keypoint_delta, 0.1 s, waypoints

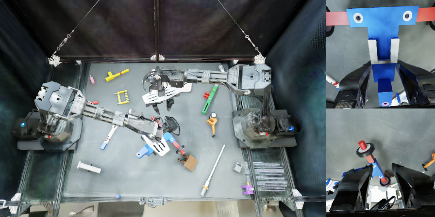R 15 832 366, 9 97 -23, 94 0 34, 34. L -32 899 223, 0 100 0, 63 0 -77, 44. Camera 974, 1 91 42, 100 -2 0

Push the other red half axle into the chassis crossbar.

R510490498495501504505499504 L505506500471500535525500465
